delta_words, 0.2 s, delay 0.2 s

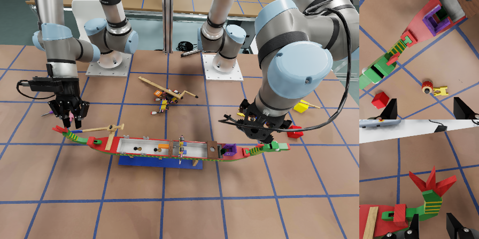R -361 516 257, 1 71 -70, -100 7 5, 37. L 296 434 249, 33 92 21, -77 13 63, 71. Camera 706, 6 86 50, 100 -6 0

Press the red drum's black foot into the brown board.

R right 0 open 1 L right 51 down 60 away 24 tipnear 5 ccw 13 tipleft 4 close 1
